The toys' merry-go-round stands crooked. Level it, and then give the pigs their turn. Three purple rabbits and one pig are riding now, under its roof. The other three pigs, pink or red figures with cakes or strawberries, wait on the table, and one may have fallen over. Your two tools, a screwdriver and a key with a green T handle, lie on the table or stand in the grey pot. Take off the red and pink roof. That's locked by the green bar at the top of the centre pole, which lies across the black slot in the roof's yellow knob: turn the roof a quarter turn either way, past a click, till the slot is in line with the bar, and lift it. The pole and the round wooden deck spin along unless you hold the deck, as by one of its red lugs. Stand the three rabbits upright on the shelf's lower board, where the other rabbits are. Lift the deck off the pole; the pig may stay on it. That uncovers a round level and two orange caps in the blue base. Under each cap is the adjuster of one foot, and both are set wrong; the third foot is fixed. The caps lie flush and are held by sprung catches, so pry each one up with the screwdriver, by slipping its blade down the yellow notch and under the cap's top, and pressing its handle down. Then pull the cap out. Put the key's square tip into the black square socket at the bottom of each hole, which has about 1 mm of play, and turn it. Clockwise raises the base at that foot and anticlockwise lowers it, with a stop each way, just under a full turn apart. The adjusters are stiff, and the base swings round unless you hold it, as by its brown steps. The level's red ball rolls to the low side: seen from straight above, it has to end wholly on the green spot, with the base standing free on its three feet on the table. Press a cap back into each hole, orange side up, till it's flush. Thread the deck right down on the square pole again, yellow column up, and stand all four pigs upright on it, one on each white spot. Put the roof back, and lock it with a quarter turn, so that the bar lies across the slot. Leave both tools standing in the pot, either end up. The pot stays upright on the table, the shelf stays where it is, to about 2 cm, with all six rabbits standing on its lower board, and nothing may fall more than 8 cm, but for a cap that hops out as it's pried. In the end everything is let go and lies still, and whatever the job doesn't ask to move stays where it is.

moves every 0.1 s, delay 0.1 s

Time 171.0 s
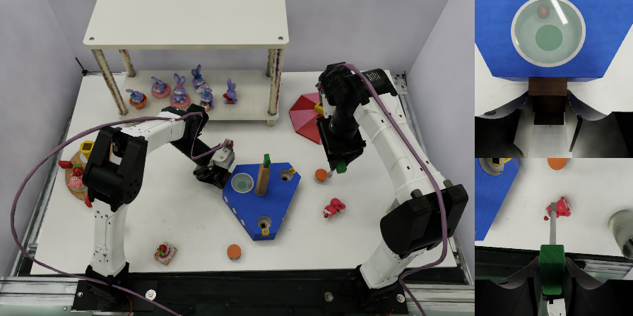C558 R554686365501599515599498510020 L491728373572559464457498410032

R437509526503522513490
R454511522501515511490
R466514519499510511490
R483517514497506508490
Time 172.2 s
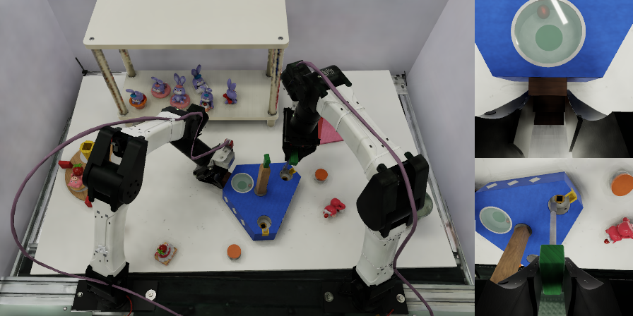C558 R535694374489598514599512491020 L491728373572559464457498410032

hold
hold
hold
hold
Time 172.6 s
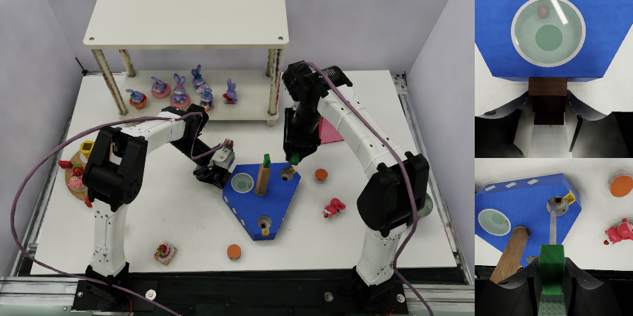C558 R536695374489598513599512491020 L491728373572559464457498410032

R500504499498499499490
R500508499497499498490
R499513500495499498490
R499517500494499497490
R499518499494499497490
R500516499494499497490
R500511498496499498490
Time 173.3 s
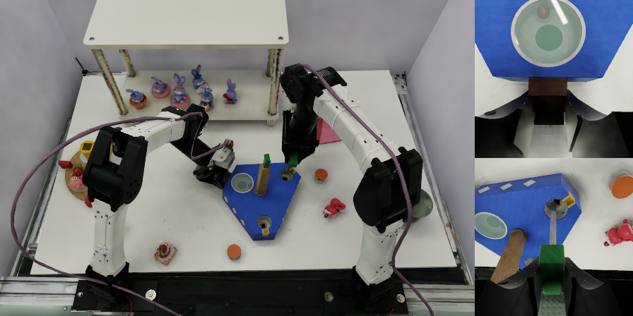C558 R536699374491599509599510491020 L491728373572559464457498410032

R500507499497499498490
R500504499
R500503499
R500503499
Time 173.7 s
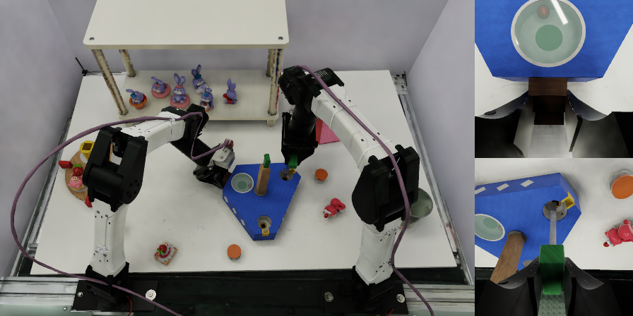C558 R536700374491599508599509491020 L491728373572559464457498410032

R500503499
R500502499
hold
hold
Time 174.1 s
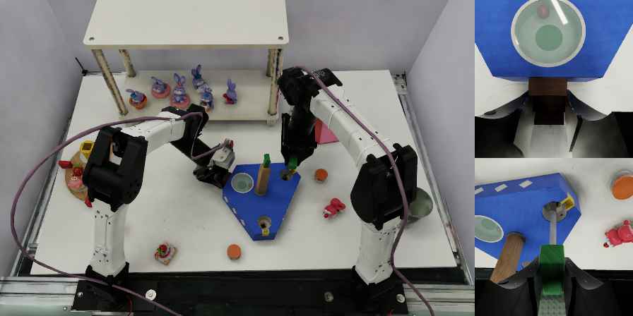C558 R536701374492599506599509491020 L491728373572559464457498410032

R500498500
R500498500
R500498500
R500498500
R500498500
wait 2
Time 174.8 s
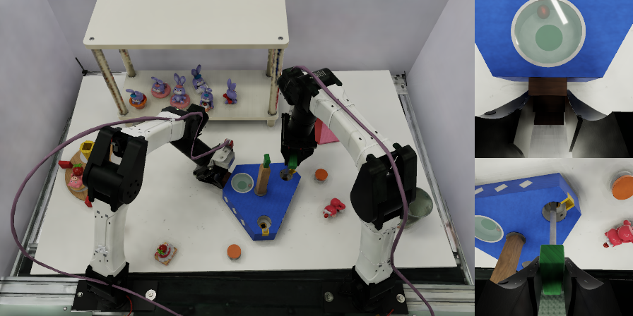C558 R536701374492599506599509491020 L491728373572559464457498410032

hold
R500499499
R500499498
R500499498
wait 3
R500500498
R499500497
R499500497
R499500497
R500500497
R500500497
R499499498
R499497500
R498497500
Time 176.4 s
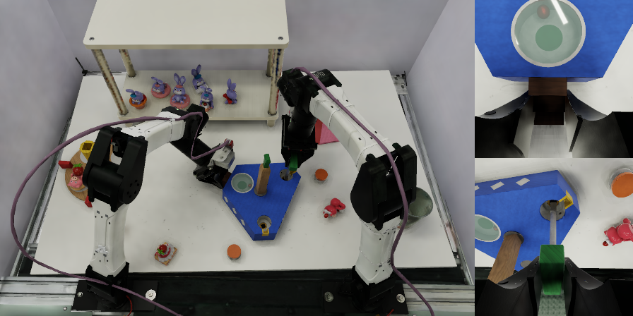C558 R536702374492600505599508491020 L491728373572559464457498410032

R499498500
hold
hold
hold
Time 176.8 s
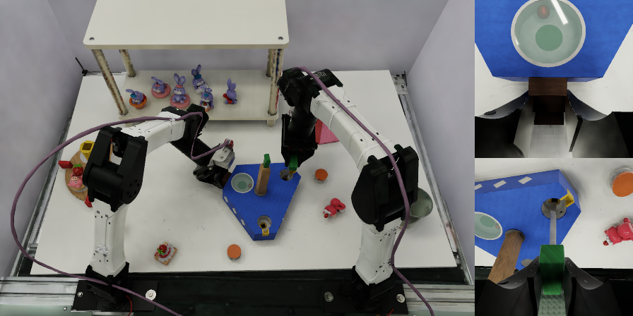C558 R536701373492599506599509491020 L491728373572559464457498410032

hold
R500502501
R499503502
R499503502
R499503502
R499503502
R500503501
R499503501
R500503501
R500502501
R500502500
hold
R500502500
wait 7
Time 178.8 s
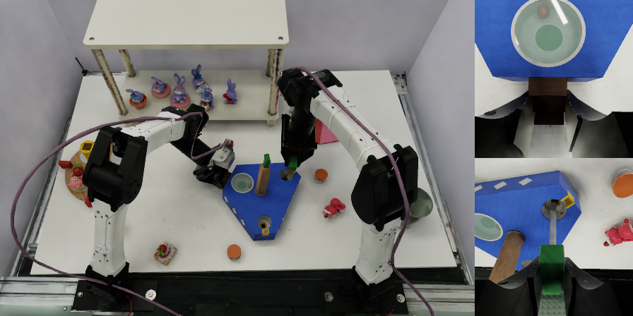C558 R536701374492600506599508491020 L491728373572559464457498410032

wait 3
R500503500498500500490
R500506500497500499490
R500507500497500499490
R500507501497500499490
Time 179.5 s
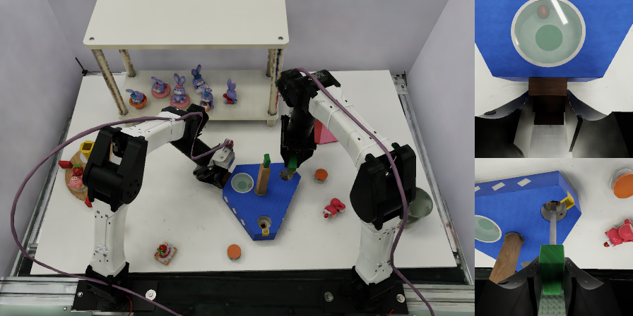C558 R536704374493600504599507491020 L491728373572559464457498410032

R500505502
R500504502499500499490
R500505502498500499490
R500507502
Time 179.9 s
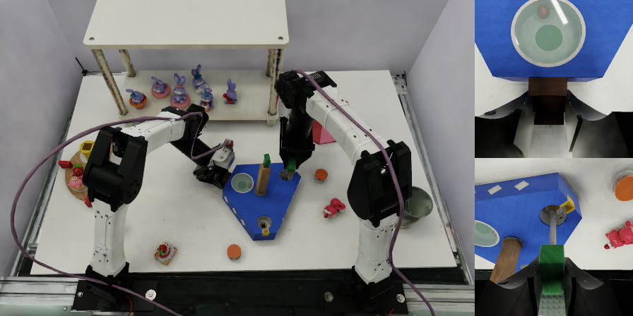C558 R535706374494600502599506491020 L491728373572559464457498410032

R499505502498500499490
R499505502498500499490
R499505502498500499490
R499503502
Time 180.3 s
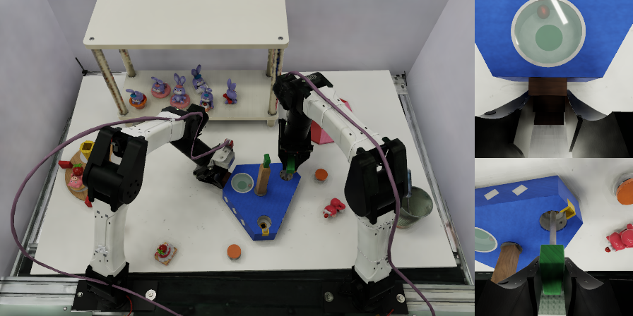C558 R535708375495600500599505491020 L491728373572559464457498410032

R500502501
R500502501
R500502501
R500502501
R500502501
R500502501
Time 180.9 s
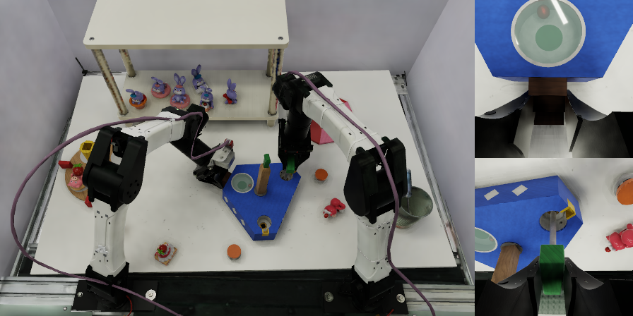C558 R535708375495600500599505491020 L491728373572559464457498410032

R500502501
R500502501
R500502501
R498502502500509501490
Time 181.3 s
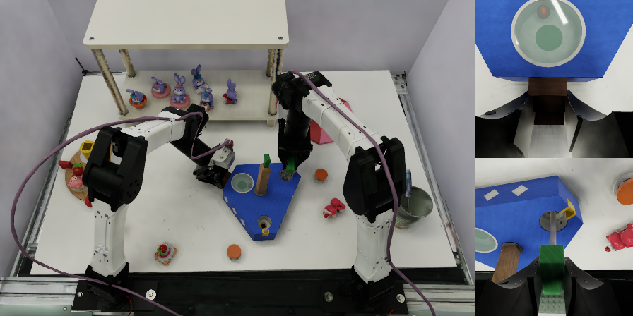C558 R535708375495600499599505491020 L491728373572559464457498410032

R497502504501519501490 L500500500501500499490
R497501504501532502490
R498501503500542502490
R499501502500548502490
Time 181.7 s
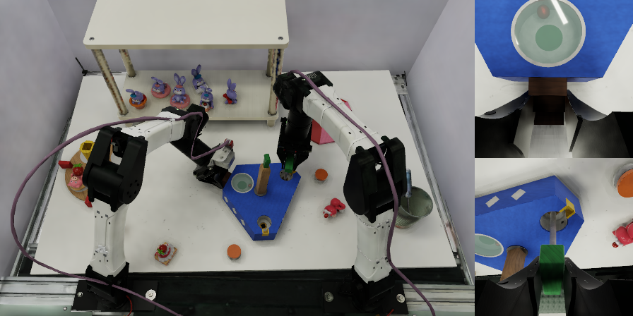C558 R535708375495600500596504472020 L491728373572559464457498410032

R498500503500553502490
R498500503500556502490
R498500503499557501490 L501500500501500498490
R499500503499556501490 L500500500
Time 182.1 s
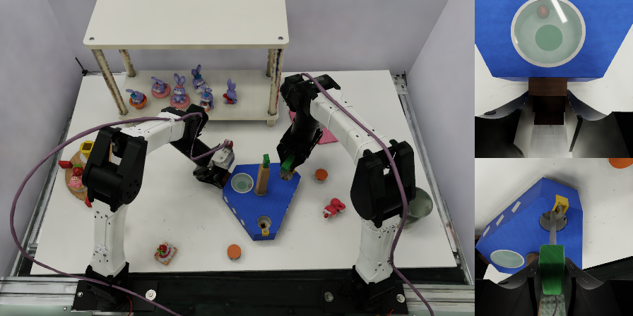C558 R535707374495600501574504433020 L491728373573559465457499410032

R500500502499554501490
R500500502500548501490
R501500501500544501490
R501501501500536501490
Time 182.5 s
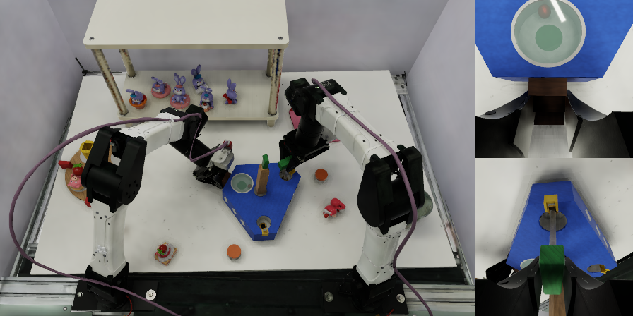C558 R535707373496600502540504409020 L491728373573558465457499410032

R502501500500531501490
R502501499500523501490
R502501499500517500490
R502501499500512500490
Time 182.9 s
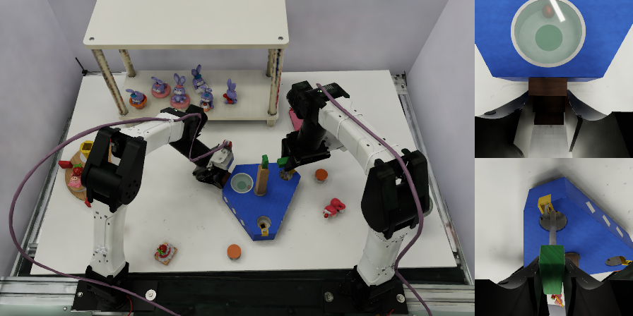C558 R535707373496600503521504402020 L491728373573558465457500410032

R502501499500508500490
R502501499501507500490
R502501499501506500490
R502501499501506500526
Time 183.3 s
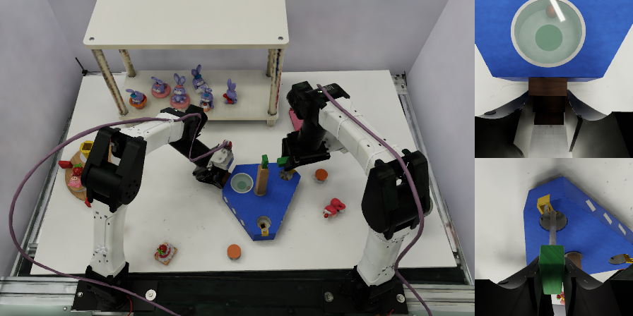C558 R535707373496600503518504402020 L491728373573558465457500410032

R502501499500505500526
R502501499501505500522
R502497499
R502495499
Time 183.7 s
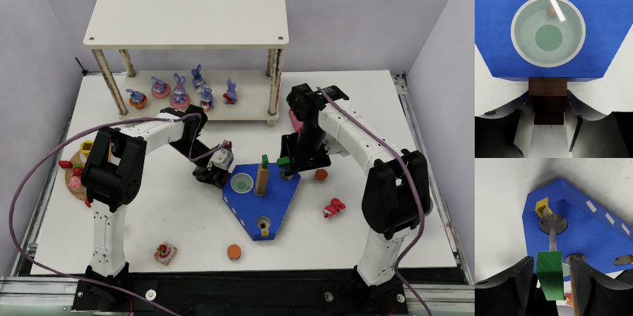C558 R535709373496600502512503401044 L491728373573558465457500410032

R501493499
R501492500
R502493498502486499512
R503495496501475498512
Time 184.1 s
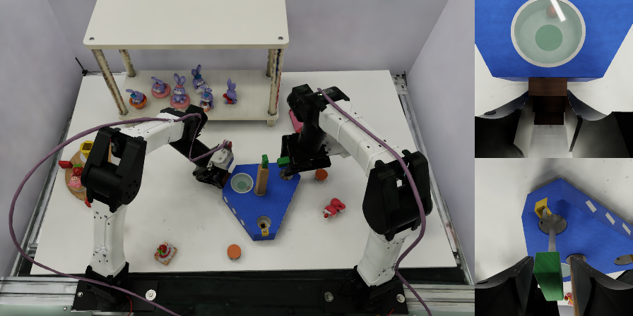C558 R535708373495600504513504401047 L491728373573558465457500410032

R503497496501460497528
R503497498501450496520
R503501500501452496522
R503506500499456495509
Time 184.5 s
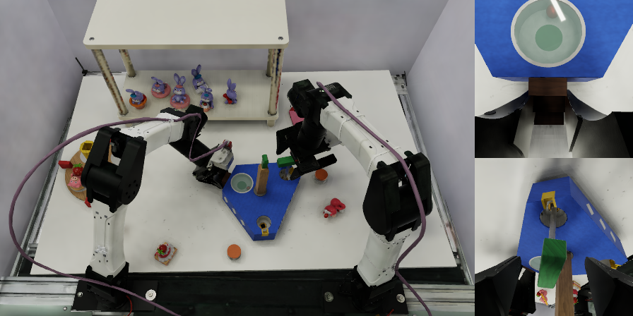C558 R535705373494600507547509412077 L491728373573558465457500410032

R503509498498460495506
R502507499498462496500
R502506499499462496500
R502505499499462496500
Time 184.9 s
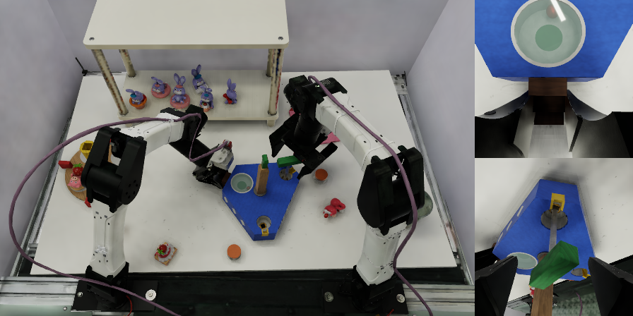C558 R535706374494600505573508432082 L491728373573558465457500410032

R502505499499461496500
R502506500499460496500
R503506501499453496500
R503506501499447496500
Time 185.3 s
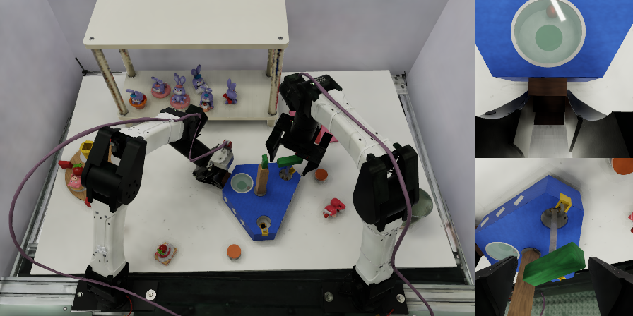C558 R535705374494600505592507461082 L491728373573558465457500410032

R502506502500448496500
R501506502500452496500
R501506502500461497500
R501506503499467497500
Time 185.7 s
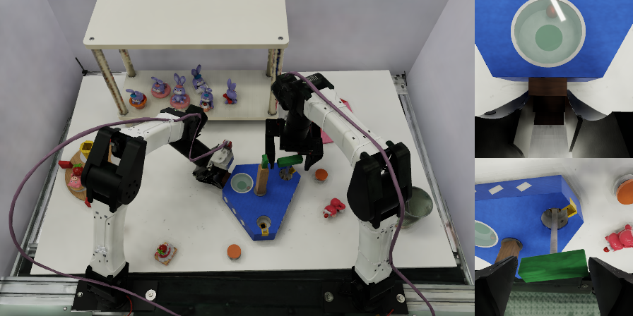C558 R534705374494600504600506504082 L491728373573558465457500410032

R500506504499476497500
R499506504499483498500
R499506503499489498500
R499506503499493498500
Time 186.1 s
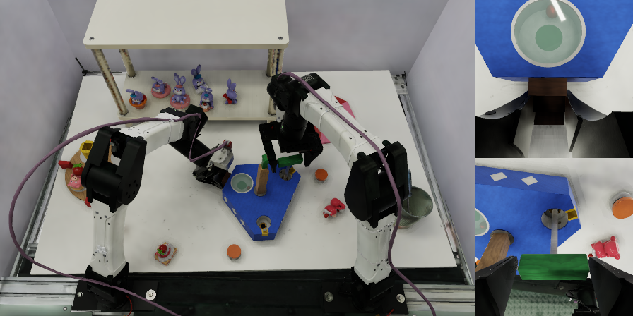C558 R534706374494600504598505521082 L491728373573558465457500410032

R499506503498495498500
R499506503498496498500
R499505502498497499470
R499504501499498499470
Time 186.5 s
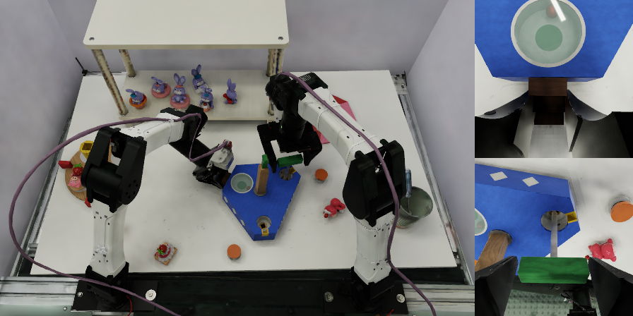C558 R534707375495600503597504524075 L491728373573558465457500410032

R500501500500499500478
R500500500500500500487
R500500500500500500487
R500500500500500500487
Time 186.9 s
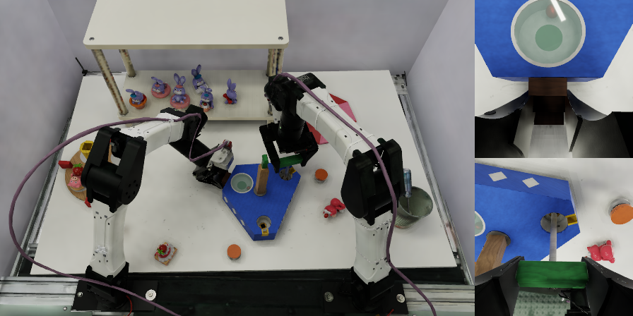C558 R534707375496600502597504525066 L491728373573558465457500410032

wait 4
R499499500498511500490
R498499501497522501490 L500500500501500499490
R498499502497536502490
R498499503498548503490
R498499503498557503490
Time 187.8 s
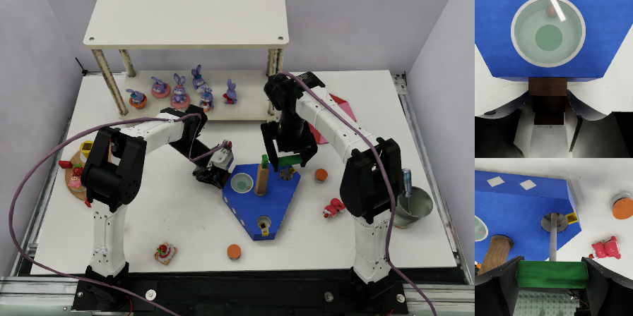C558 R534707375497600502600503508066 L491728373574558465457500410032

R498499504499562503490
R499499502500563504490 L500500500502500499490
R499499501500564504490
R500500501501563503490
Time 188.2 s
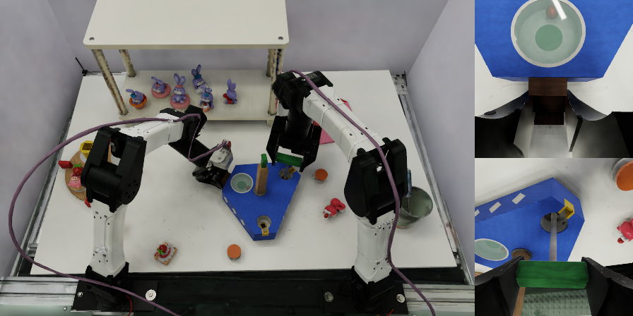C558 R535707375497600503591504459066 L491728373574557465458500409032

R499499502501561503490 L500500500503501499490
R500500501501556503490
R501500501501551503490
R501500500500543503490
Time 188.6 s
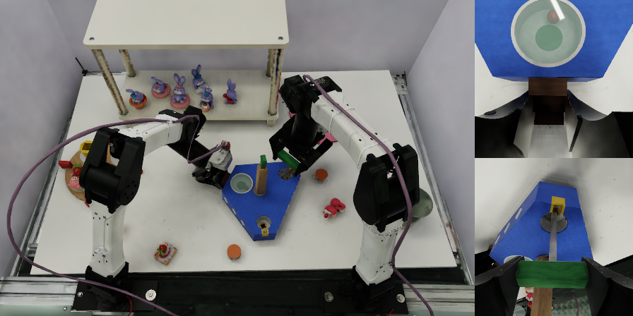C558 R535706374498600505563505422066 L491728373575557466458501409032

R502500500500537503490
R502500499500528503490
R502500498500521502490
R502500498500515502490
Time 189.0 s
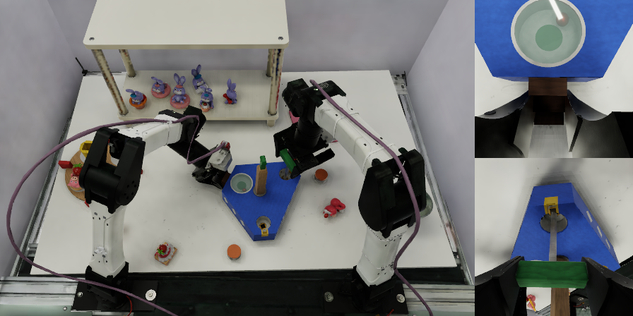C558 R535706373499600506543506410066 L491728373575557466457502410032

R502500498499511502490
R503500499500510502490
R502500499500509502490
R502500498499500501490
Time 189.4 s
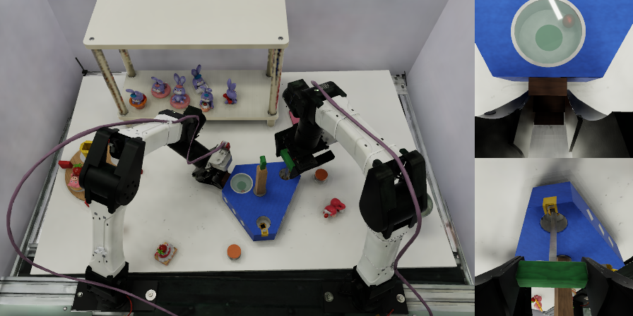C558 R535706373499600506539506408066 L491728373575557466457503410032

R503500497499490501490
R502500498499483500490
R502500498499479500490
R501500500499482500509
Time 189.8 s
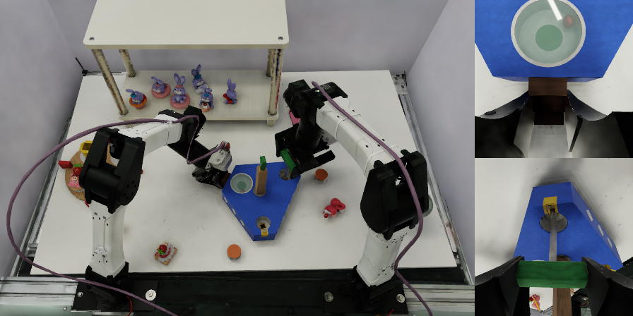C558 R535706373498600507546507411066 L491728373575557466457503410032

R501500501498486500500
R501500501498490500500
R501500501498493500500
R502494498498494500500
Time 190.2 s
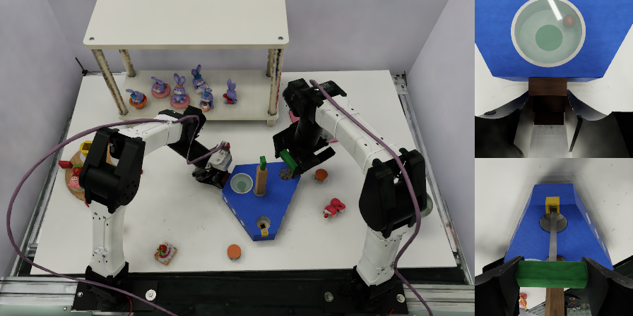C558 R535706373498600506553506415066 L491728373575557466457503410032

R503489495497495499500
R503483495497495499500
R503480495497496499500
R501482498498496500490
